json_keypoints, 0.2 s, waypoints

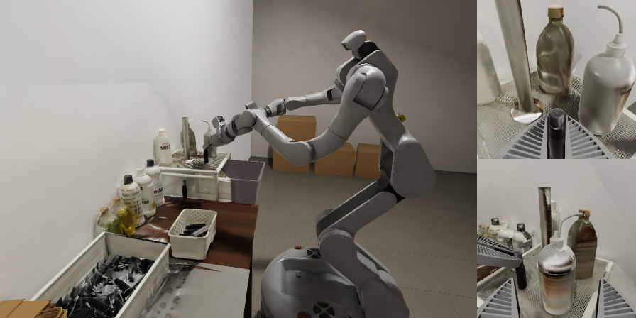R 565 -352 293, 83 45 -34, 47 -88 -1, 99. L 648 -196 241, 63 -57 -53, -67 -74 0, 18. Camera 283 1220 708, 13 -93 -34, -99 -14 0
{"right": {"points": [465.6, -405.4, 333.8, 537.2, -299.6, 293.7, 593.1, -404.2, 293.1]}, "left": {"points": [572.6, -127.6, 305.1, 635.3, -209.7, 241.1, 660.6, -181.5, 241.0]}}

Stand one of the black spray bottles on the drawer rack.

{"right": {"points": [465.6, -405.4, 333.7, 536.8, -299.1, 293.7, 593.3, -404.7, 292.9]}, "left": {"points": [572.6, -127.5, 304.1, 626.5, -219.3, 240.0, 669.5, -171.5, 240.0]}}
